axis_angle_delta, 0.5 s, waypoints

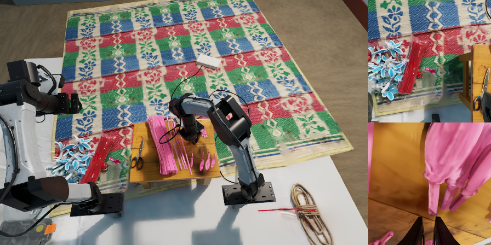R 252 -107 277, -24 -16 -96, 56 -83 0, 12. L 279 355 573, 46 0 -89, 1 -100 0, 98. Camera -174 -44 1186, 51 -2 -86, -7 -100 -1

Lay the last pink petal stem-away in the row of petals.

right position: 0.9 0.4 -0.9; rotation: -0.14 -0.96 -0.25 0.7; gripper: 1.2
left position: 0.0 0.0 0.0
